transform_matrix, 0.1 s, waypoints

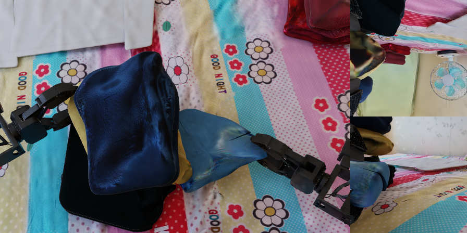R 421 -216 84, 68 71 -21, -14 -15 -98, 36. L 567 203 125, 55 -83 -9, 6 -7 100, 63. Camera 155 2 819, 44 -4 -90, -8 -100 0
right matrix: 0.722 -0.142 0.677 0.421 -0.692 -0.149 0.706 -0.216 0.000 -0.979 -0.206 0.084; gripper: 0.036
left matrix: 0.836 0.059 0.546 0.567 0.549 -0.071 -0.833 0.203 -0.010 0.996 -0.091 0.125; gripper: 0.063

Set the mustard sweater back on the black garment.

right matrix: 0.717 -0.149 0.681 0.417 -0.697 -0.154 0.700 -0.249 0.001 -0.977 -0.214 0.084; gripper: 0.000
left matrix: 0.833 0.050 0.552 0.569 0.554 -0.065 -0.830 0.204 -0.005 0.997 -0.082 0.128; gripper: 0.026
